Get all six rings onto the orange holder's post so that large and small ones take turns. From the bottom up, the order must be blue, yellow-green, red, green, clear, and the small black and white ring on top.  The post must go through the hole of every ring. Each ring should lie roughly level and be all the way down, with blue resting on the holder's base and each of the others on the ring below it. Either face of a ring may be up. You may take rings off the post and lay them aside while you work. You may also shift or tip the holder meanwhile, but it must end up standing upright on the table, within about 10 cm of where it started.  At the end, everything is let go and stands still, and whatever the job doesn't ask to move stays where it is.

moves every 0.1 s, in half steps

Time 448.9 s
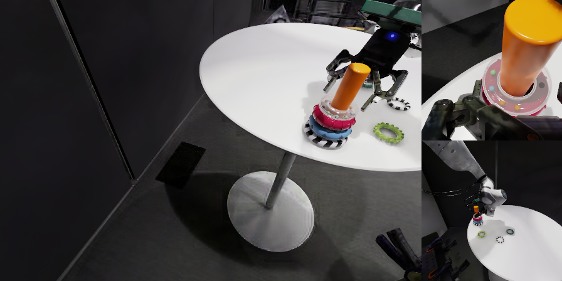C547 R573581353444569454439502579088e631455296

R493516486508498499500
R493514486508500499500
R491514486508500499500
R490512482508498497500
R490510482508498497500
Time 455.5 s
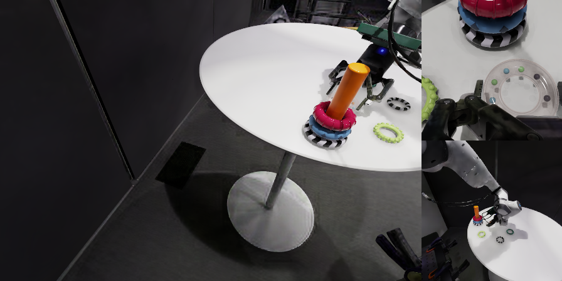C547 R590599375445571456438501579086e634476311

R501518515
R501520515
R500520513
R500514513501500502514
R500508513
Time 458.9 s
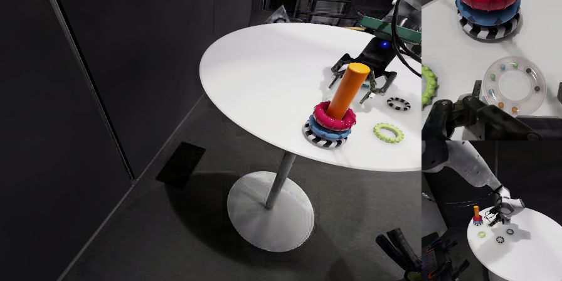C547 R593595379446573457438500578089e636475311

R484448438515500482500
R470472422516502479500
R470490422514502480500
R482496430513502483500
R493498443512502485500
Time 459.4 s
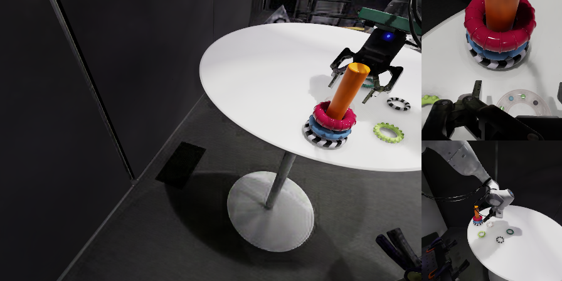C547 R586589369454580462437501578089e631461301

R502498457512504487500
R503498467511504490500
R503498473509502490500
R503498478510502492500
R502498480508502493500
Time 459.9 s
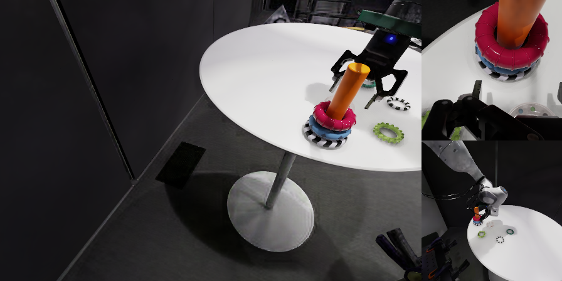C547 R584589363458584465437501578089e629456296

R502500482508502493500
R502500482508502493500
R504502488508502493500
R506502494507502495500
R508502497505502496500
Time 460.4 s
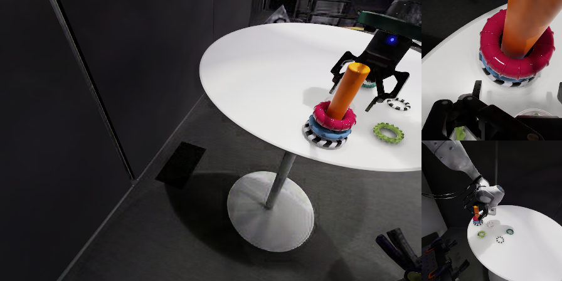C547 R583588360460585467437501578089e628453293

R509502501505502496500
R510504503505502496500
R507504502506502498500
R506504500
hold
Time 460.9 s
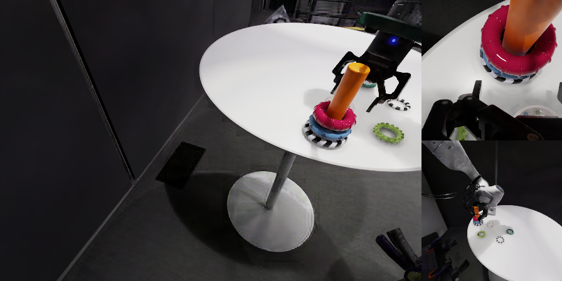C547 R584589360461587469438501578089e628453293

hold
hold
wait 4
R487508494
R479516488
R476516487
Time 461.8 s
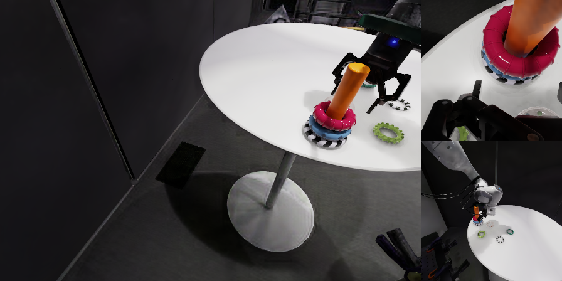C547 R584589359462587469438500578089e628452292

R474518486
R473516489
R475516490
R476514492
R479514495
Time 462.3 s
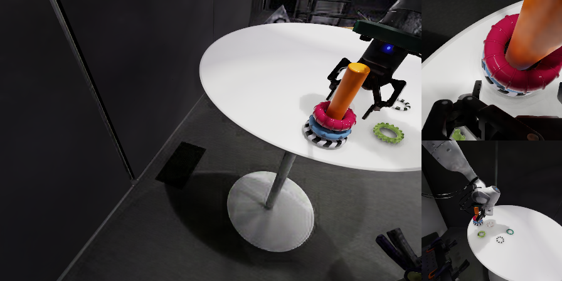C547 R581591356462587469437500578089e627452291

R477512495
R476510494
R477508495
R482508496
R485506499
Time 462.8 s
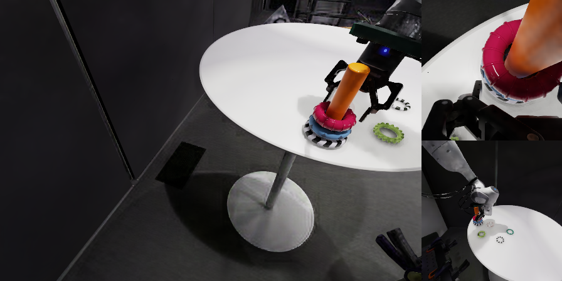C547 R579591355462587469437500578089e626452291

R488506502
R490506501
R490506501
R490506501
R491506503
R494506502
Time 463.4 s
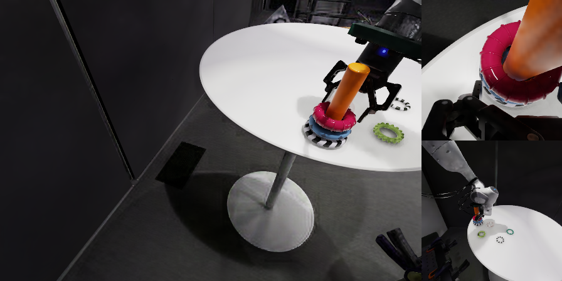C547 R578592355461587469438500578089e626452291

R497504503
R499504504
R500502506
R500500506
R498498505
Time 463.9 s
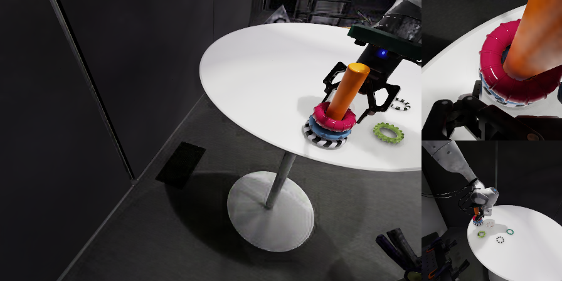C547 R578592355461587469438500579089e626453292

R497498503
hold
hold
hold
hold
hold
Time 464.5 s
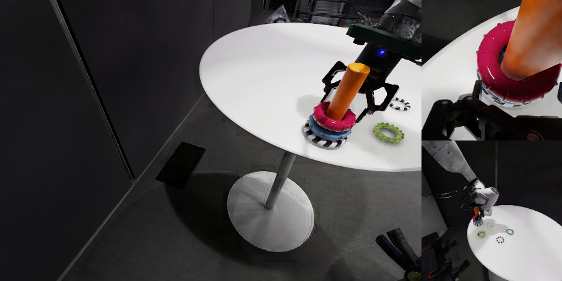C547 R577592356461587470438499579089e626453292

R501500497497500499460
R501500497497500499460
R501500497497500499460
R501500497498500501460
R501500497500498500460
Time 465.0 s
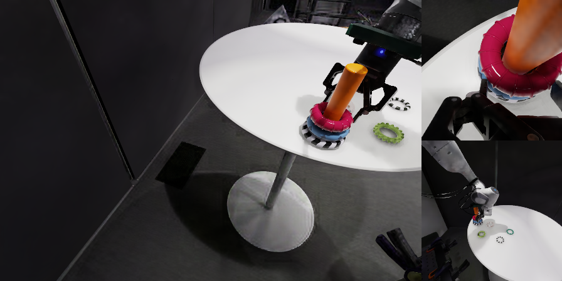C547 R577592356460587470439500579076e626453292

R501500497500498500460
hold
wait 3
R504480499
R504458499
R504420499
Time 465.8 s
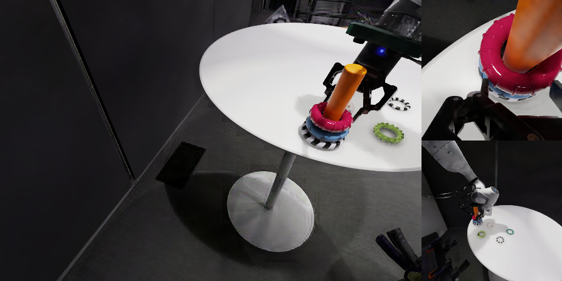C547 R577591355460586469438500579074e626452291

R504384499
R504356499
R505346496
R506346494
R507350491
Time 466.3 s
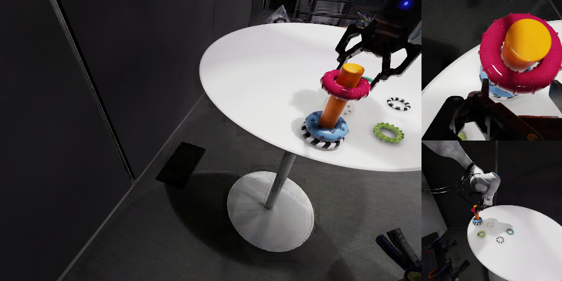C547 R576570357460586468437500578073e630445283

R500360506
R494366524
R484412550
R476456570
R471494585
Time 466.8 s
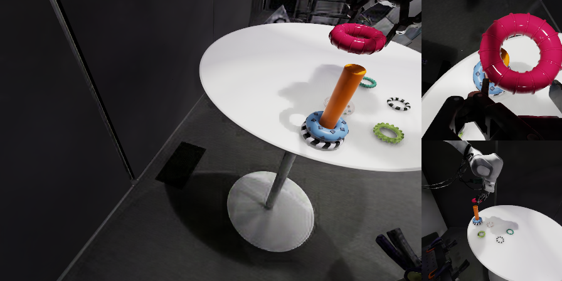C547 R574548363459586470438498578073e632441278

R476512570
R477538567
R477554567
R477562572
R481548560
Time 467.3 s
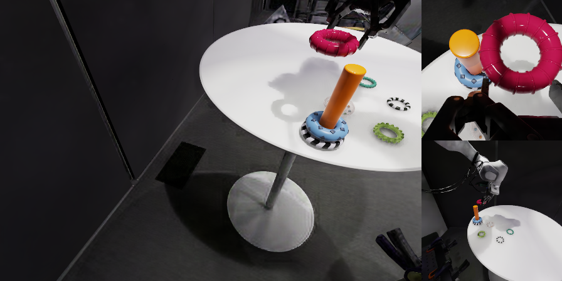C547 R570556373461586469438500578073e628449288

R481556554
R483564548
R481574547
R483560542
R482568540
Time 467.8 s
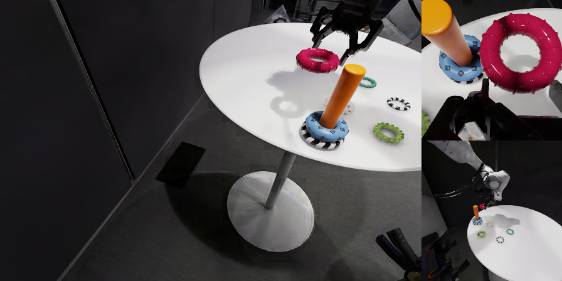C547 R568568378462586467438503578073e625458296

R482572538
R482582538506502504490
R482564534506502504490
R482568534504502505490
R480570535505502507490
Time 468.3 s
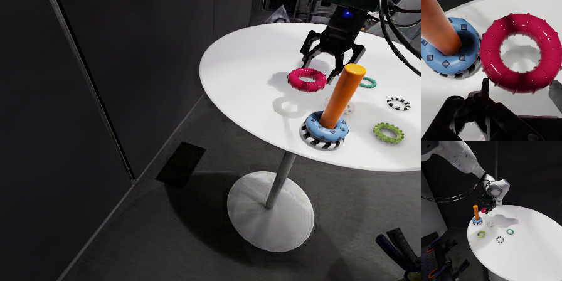C547 R568583381464587467438504578073e622467303

R479576535506502506490
R480564533506502506490
R479558531505502507490
R480548528505502509490
R480540528505502509490
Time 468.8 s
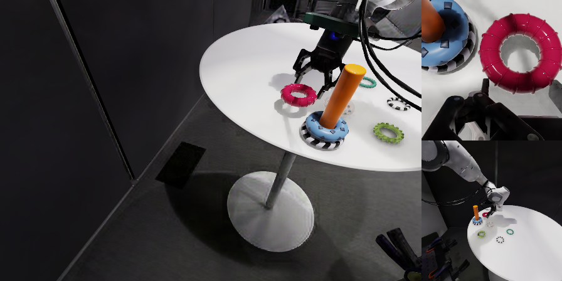C547 R567596383464587466438504578073e621475307

R482534528507502508490
R483528525507502508490
R483518523506502506490
R484514521505502507490
R486512520505502507490
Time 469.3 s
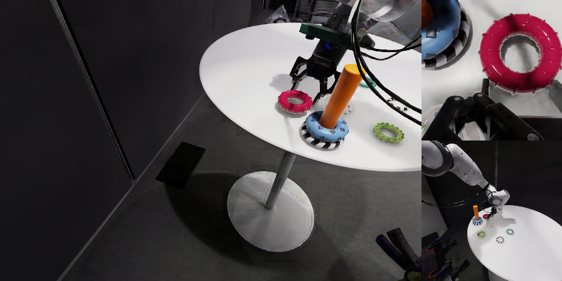C547 R566602384464587467438504578073e620480309

R485512518505502507490
R487514517505502507490
R486514515506502506490
R487508517506502506516
R486502515506502506516
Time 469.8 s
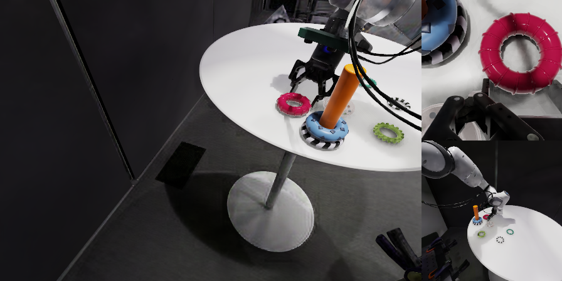C547 R566604385464587466438504578075e620482310

R486502515506502506516
R486502515506502506510
R486500515506502506500
R488498515505502507500
R489498512505502507500
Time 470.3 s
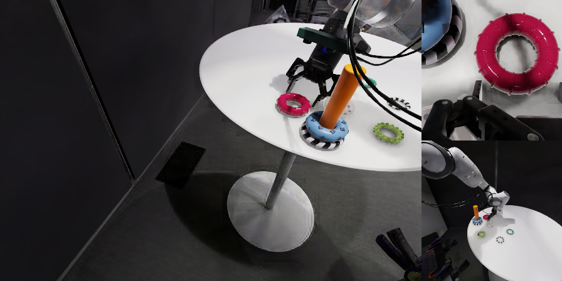C547 R565605386462587468438502578089e620482310

R494498508
R498500505
hold
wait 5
R510484505
R517468511
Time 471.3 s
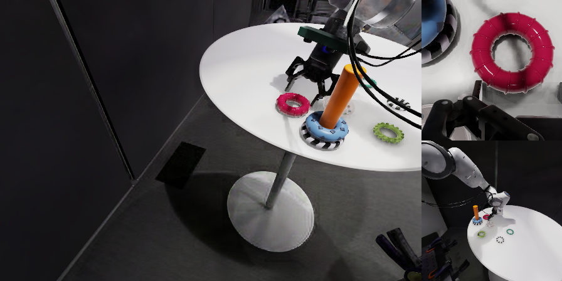C547 R565604387460587469438499579089e621482310

R544446499496500501500
R571428483495500504500
R586430457491498505500
R593438433488498508500
R589450415488498508500
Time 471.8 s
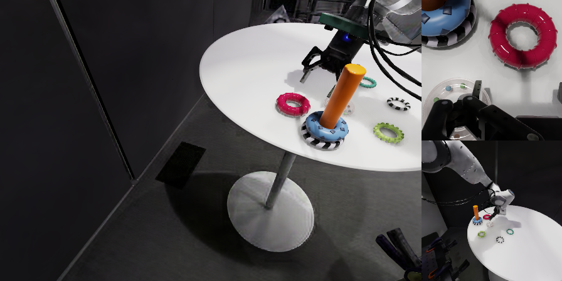C547 R574597388457585469439498579089e626476310

R584460407488498508500
R580464402488498508500
R578466402486498509500
R578468404487498511500
R579470406489498510500
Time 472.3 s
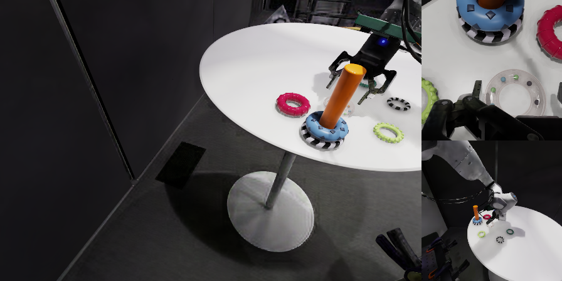C547 R591595375452580464439499579089e634466306

R580474408489500510500
R578478409489500510500
R579482411489500510500
R577484413489498510500
R569492418491498510500
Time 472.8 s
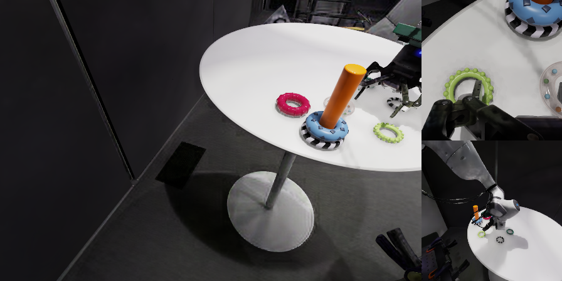C547 R605596362447575460438499579089e641462303

R554498426492500507500
R540500435492500507500
R531500444493500505500
R523494456495500504500
R513496466
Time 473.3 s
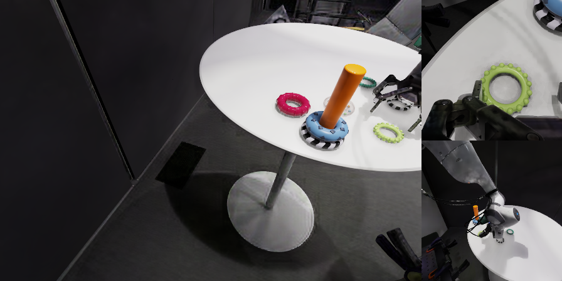C547 R612599354445572457438499579089e644461303

R506498475
R503500478
R502504480
R500510483
R499514485
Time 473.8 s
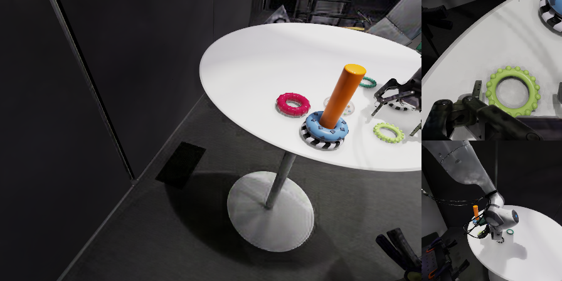C547 R612600352444571457438499579089e645461303

R500514487
R500510487
R499506490
R499502492
R500500494
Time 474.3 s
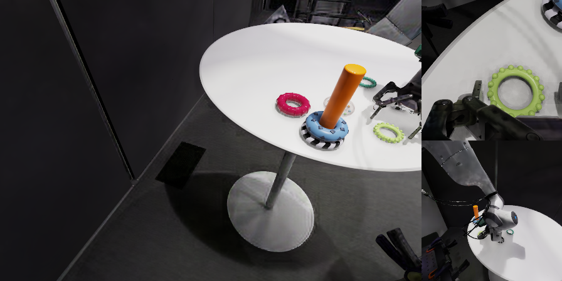C547 R612602351444571457439499579089e644462304

R502500493
R502500493
R502500493
R500498494
R501496496
R501496497
R502494499
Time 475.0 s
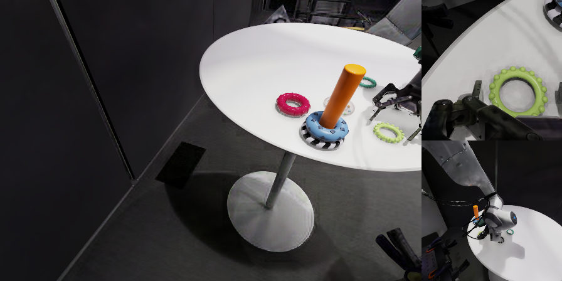C547 R611603350444571457438500579089e644462304

R504494499
R502494499
R502494499
R500496500
hold
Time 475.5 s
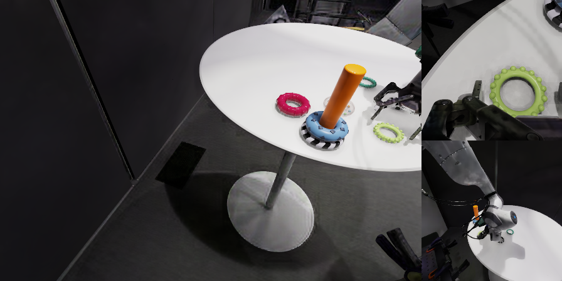C547 R612602350444571457438500579089e644461303

hold
hold
hold
R500500500498500501460
R500500500498500501460
R500500500498500501460
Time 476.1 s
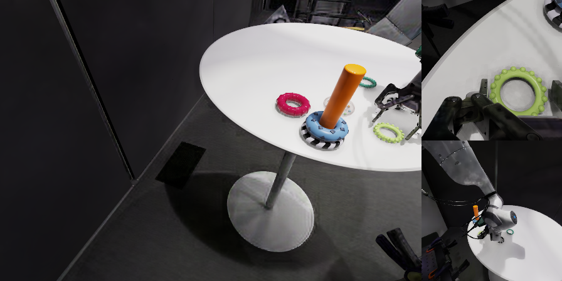C547 R612602350444571457438500579071e644461303

R500500500498500501460
R500500500498500501460
R500500500498500501460
R500500500498500501460
R500500500498500501460
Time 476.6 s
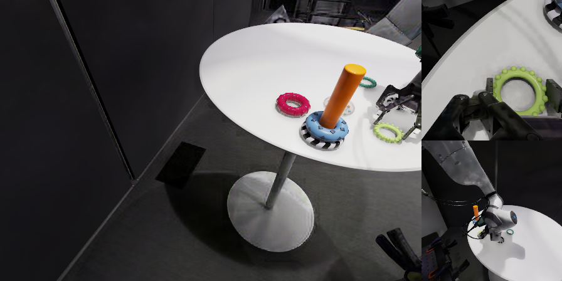C547 R612602350444571457438500579065e644461303

hold
hold
hold
hold
R501482502
R501462502
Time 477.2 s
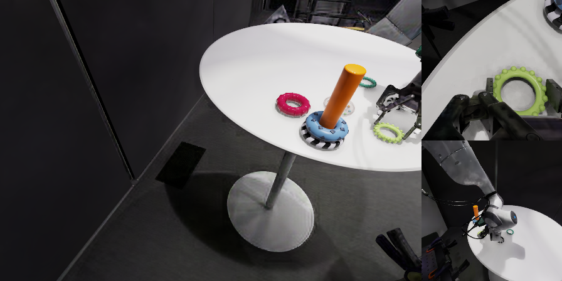C547 R612601350444570456439500579065e644460303

R494420502
R492384501
R480356498
R473344490
R457348481502496495490
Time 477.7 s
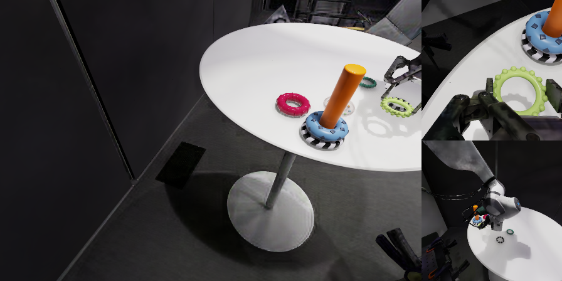C547 R607580353442569457440499580065e644452295

R446358474502496493490
R428376470502496493490
R413388471502496493490
R412416472502498493490
R415436475
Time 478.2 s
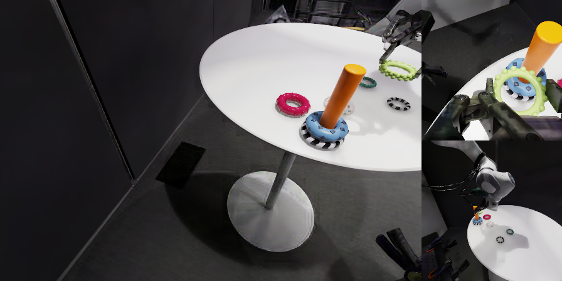C547 R591558352444570456438500579065e641443283

R421450479
R446470485
R446478492
R446482496
R442484499
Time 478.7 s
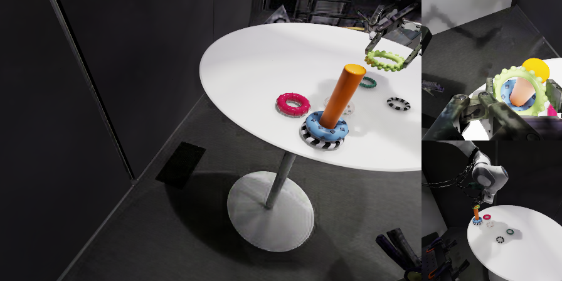C547 R579552349445570454438502578065e638441279

R444486503
R451488505
R464492506
R473502507
R477508508504502501490
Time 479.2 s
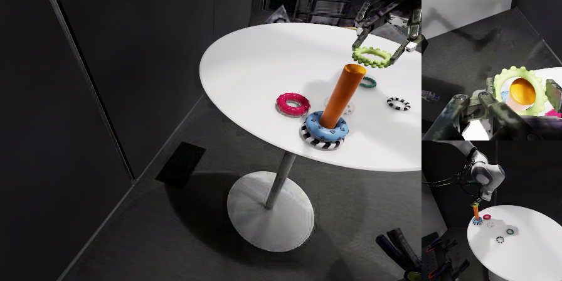C547 R572550348445570454437502578065e637441279

R480514509
R478518510
R476522511504504501490
R474524511
R478520510
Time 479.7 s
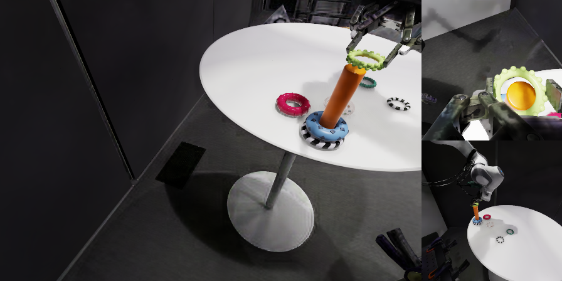C547 R570551348445570454438502578064e636442280

R484516510
R489512510
R491510510
R491508510
R492508507
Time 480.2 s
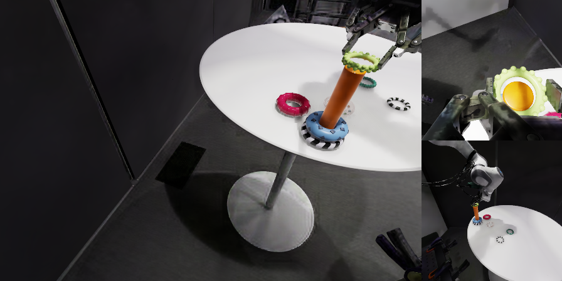C547 R569552348444570456438501579064e635442280

R495506504
R498504501
hold
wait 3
R502510499
R501522497
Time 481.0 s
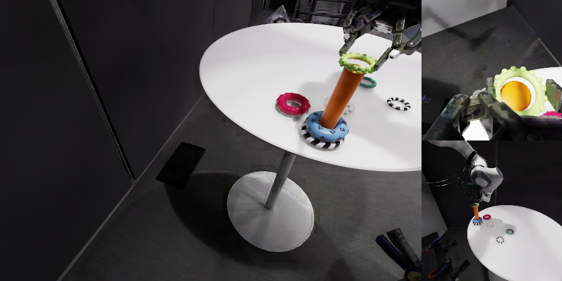C547 R568553349444571456439500579064e635442281

R501542497
R499558498
R499578498
R499590498
R499572498
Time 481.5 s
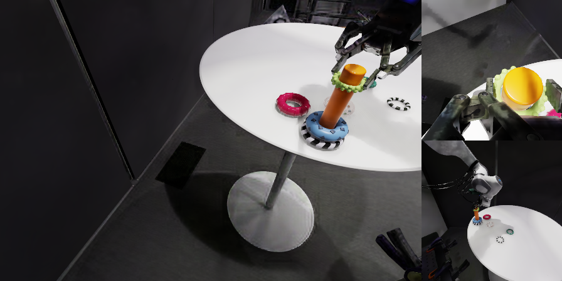C547 R568565349444571457440502580064e634446285

R500574500
R498572501
R499560503
R498558501503496501490
R497550503503496501490
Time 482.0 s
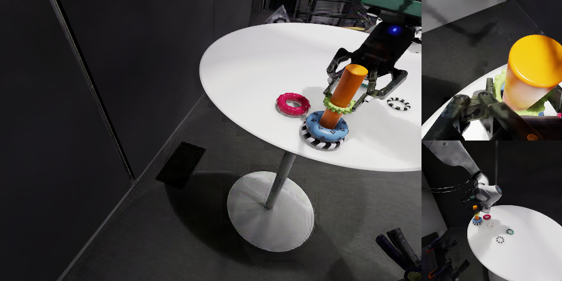C547 R569577348444571457440502580064e632450291

R495546504503494503490
R495540504503494503490
R496534506503496503490
R496522506
R496518506
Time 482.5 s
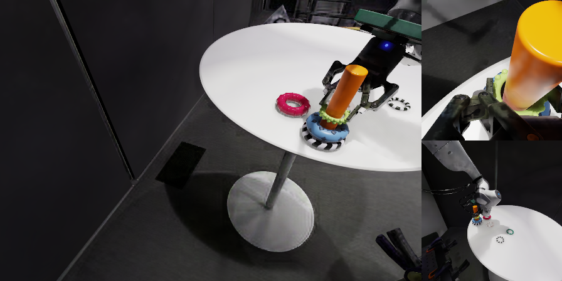C547 R569584348444571457440502580064e631453294

R496516506
R496518506503496503490
R496520506503496503490
R496522506
R496516508503496501524
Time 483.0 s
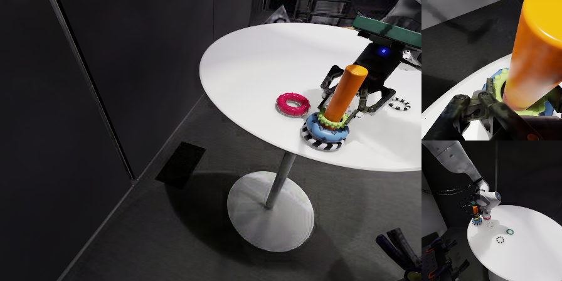C547 R569587348444571457440502580064e631455296

R494510508503494501524
R494506508503494501524
R496502506503494501517
R497502503503496501508
R499502503
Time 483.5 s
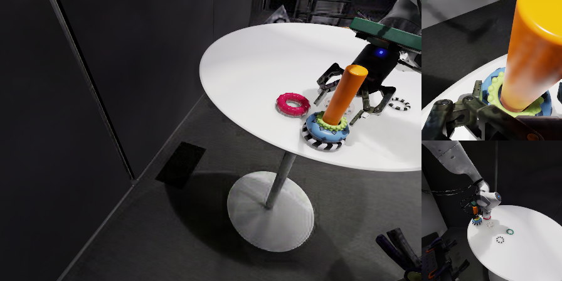C547 R568588348444571457440501580088e631455296

R499504503
R501504502
hold
hold
hold
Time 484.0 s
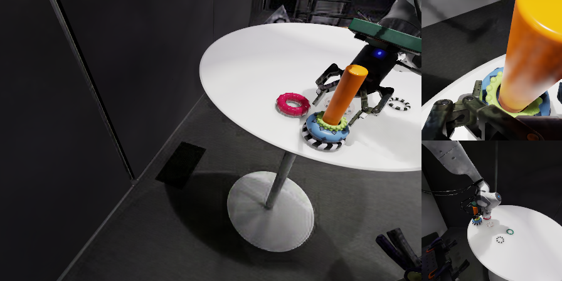C547 R568588349444571457439500579088e631456297

hold
hold
hold
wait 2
R517490511
R531480523
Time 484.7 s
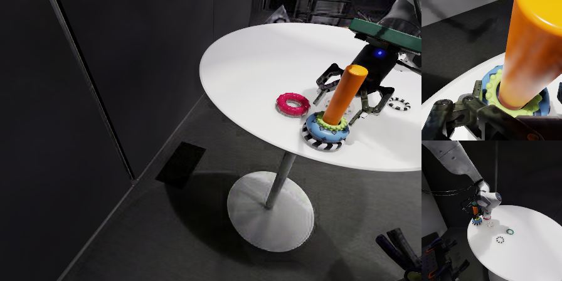C547 R569588350444571457439500579088e631456297

R545472543502498499500
R552464558501498497500
R551462560
R526478567503498490500
R499498575507500485500
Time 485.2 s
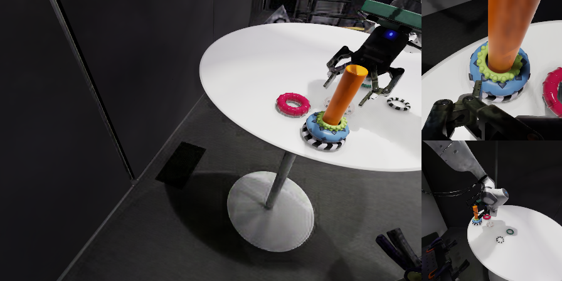C547 R577583361446574460438498579088e632457298

R476514581509500478500
R473520561506500481500
R472536563510502480500
R475548568512502479500
R481552572512502479500
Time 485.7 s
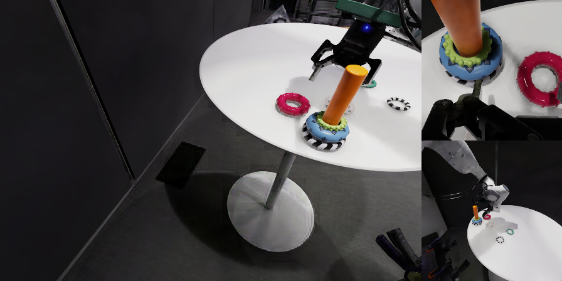C547 R572586373455582465437499578088e628462301

R481546566510504481500
R485542558509504484500
R488538549507504485500
R491532541506504487500
R494528536507504489500
